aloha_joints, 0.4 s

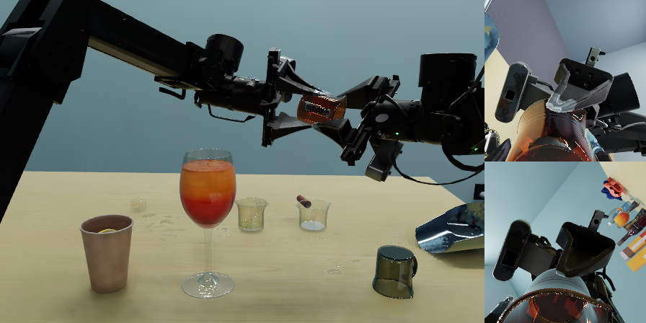R joints 12 70 32 37 -36 142, 344 -129 239, 67 74 -2, -61 53 -59, 54. L joints -32 121 104 -11 72 -41, 352 -114 246, -27 -95 -15, -39 -3 92, 52. Camera -332 -7 320, 97 2 -23, 2 -100 0
[-0.551, 2.117, 1.821, -0.188, 1.257, -0.716, 0.59, 0.207, 1.223, 0.563, 0.645, -0.631, 2.482, 0.62]

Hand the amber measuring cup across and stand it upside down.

[-0.551, 2.117, 1.817, -0.181, 1.258, -0.721, 0.12, 0.207, 1.223, 0.563, 0.644, -0.631, 2.482, 0.93]
